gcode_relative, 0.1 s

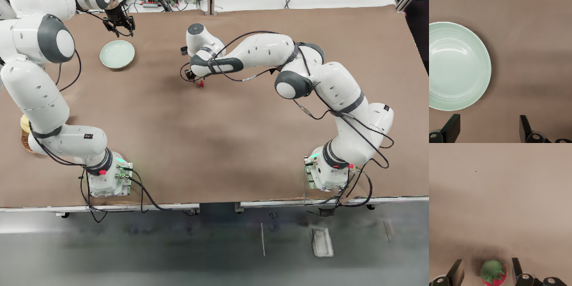R 468 87 38, 1 2 -100, 34 -94 -2, 52. L 628 449 198, -2 -1 -100, 2 -100 1, 64. Camera -312 24 1131, 35 -1 -94, -3 -100 0

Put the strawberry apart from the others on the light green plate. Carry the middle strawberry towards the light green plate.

T1 G91 G1 X-1.7 Y-14.1 Z4.2 A-0.2 B0.0 C-0.5 S64.1
T2 G91 G1 X-5.3 Y-10.5 Z-3.4 A-0.1 B0.1 C0.3 S63.4
